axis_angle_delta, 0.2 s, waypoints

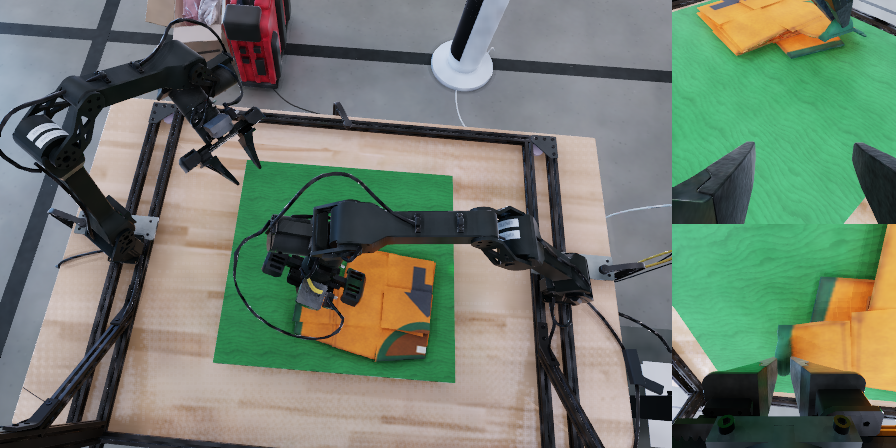R -76 62 141, -29 29 -91, -22 -95 -24, 12. L 135 197 188, -59 -63 -51, -74 67 3, 49. Camera -251 -3 971, 35 2 -94, 9 -100 1

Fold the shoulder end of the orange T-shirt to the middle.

right position: -1.0 4.1 2.6; rotation: 0.99 -0.09 0.14 13.8; gripper: 0.0
left position: 0.0 0.0 0.0; rotation: -0.53 -0.85 -0.02 0.1; gripper: 4.8
